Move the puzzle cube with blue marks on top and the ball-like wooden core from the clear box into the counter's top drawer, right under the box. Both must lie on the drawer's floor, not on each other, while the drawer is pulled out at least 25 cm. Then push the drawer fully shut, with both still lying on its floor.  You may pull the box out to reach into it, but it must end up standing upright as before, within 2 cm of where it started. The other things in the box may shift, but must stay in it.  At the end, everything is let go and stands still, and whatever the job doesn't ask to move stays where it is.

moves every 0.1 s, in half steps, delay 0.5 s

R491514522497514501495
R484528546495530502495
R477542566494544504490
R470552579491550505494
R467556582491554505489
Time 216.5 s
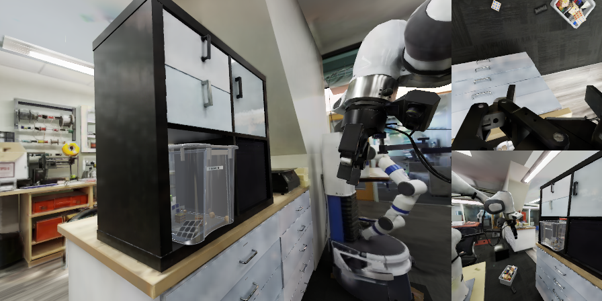C497 R560516349465594497435474428088e681429288

R464556583491554505494
R462552582491556505489
R458550582491556505495
R457550584491556505489
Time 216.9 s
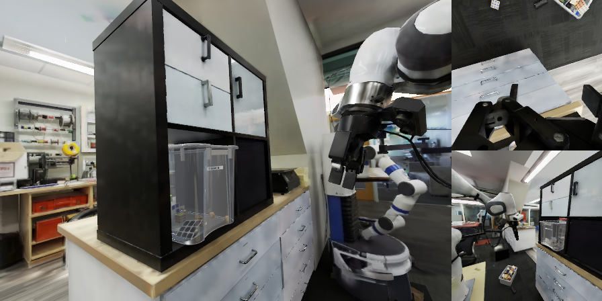C497 R559519355464593500427472438080e677427289

R457550584491556505495
R457552584491554505488
R459552585490554506493
R458552586490556506489
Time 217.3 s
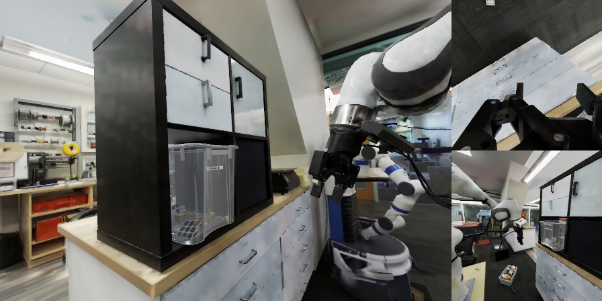C497 R555529368463593507412468464065e664423296

R458552586490556506495
R458552586490556506489
R458554586491554505494
R459554589491554505489
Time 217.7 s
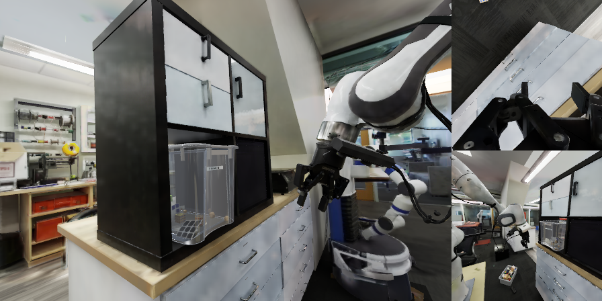C497 R552535378464593513407466486056e652421302

R459556589493554505494
R455564601496552509490
R451572610499550511495
R450582620504542515494
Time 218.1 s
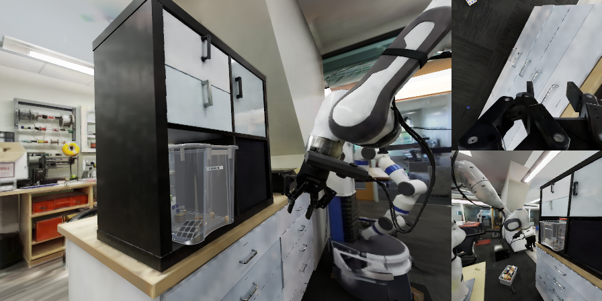C497 R548542389466592518408463514045e641422312

R447590628507534517500
R445594627514524518500
R445594622517516519500
R446586611518510518500
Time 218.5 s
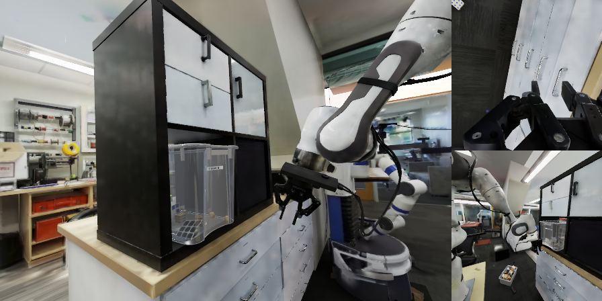C497 R543550401469592524416462539033e631425324

R451578601518506518500
R457564588515504514500
R464552578514502513500
R469538563513500511500
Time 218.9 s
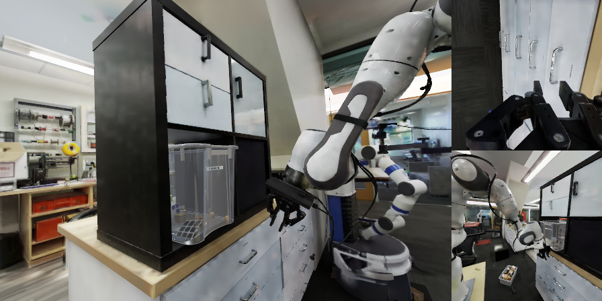C497 R538561419466588532428454551029e619434337

R474528549511500510500
R481516531506500505500
R485506517505498504500
R490500511
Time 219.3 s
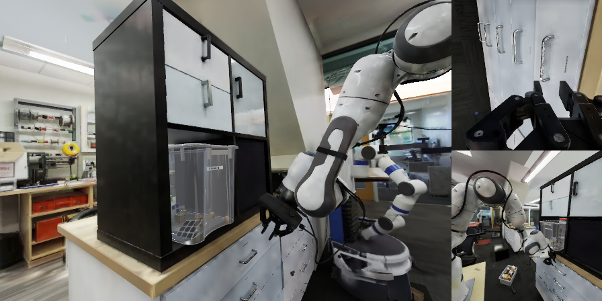C497 R532574433461582541434444549029e610447350

R494496508
R496498505
R496498503
hold
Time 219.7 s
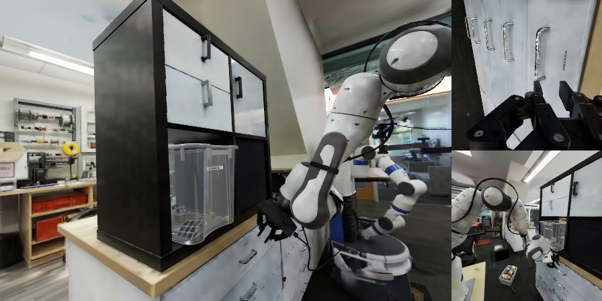C497 R530577438459580544436440548029e607452354

hold
hold
hold
hold
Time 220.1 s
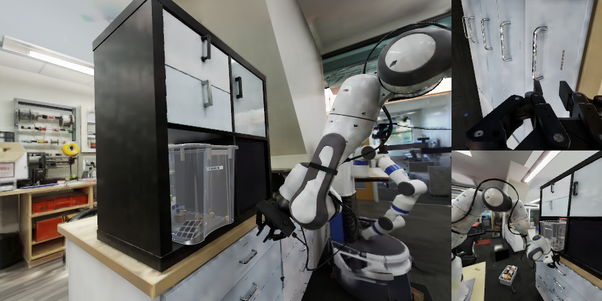C497 R529577439459579545436440547029e607453355

hold
hold
R488526503498500499500
R473554505496500498500
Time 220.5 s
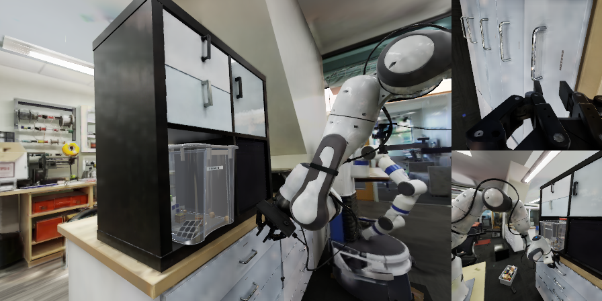C497 R529577439458579545436439547029e607454355

R471562506
R463578508495500496500
R457584510495500496500
R463566511
R465562516
R468558524
R474550525
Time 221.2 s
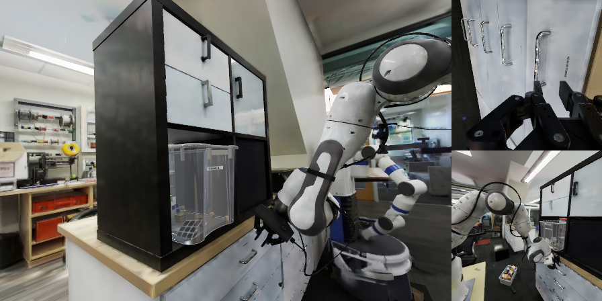C497 R526584439458579544435440547029e604459358

R477544524497504496500
R485530517497504496500
R490518511498504495500
R496508505498504495471
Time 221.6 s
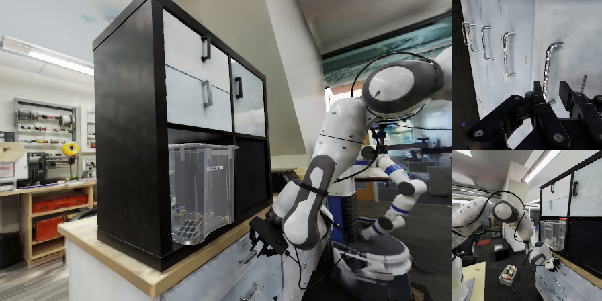C497 R522592440457580543435440546029e601467360

R499504502496504494471
R500504500496504494474
R503504499496504494484
R502500501499502497493
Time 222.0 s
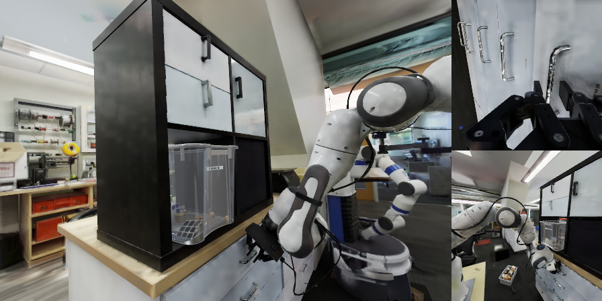C497 R519598443457579543435440546029e599473362

R502500501499502497492
R503500499499500497492
hold
hold
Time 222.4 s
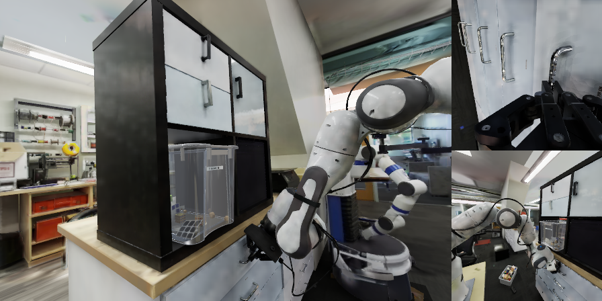C497 R518599443458580543435441547008e598474362

R504500497
R504500497
R523498485
R542498469
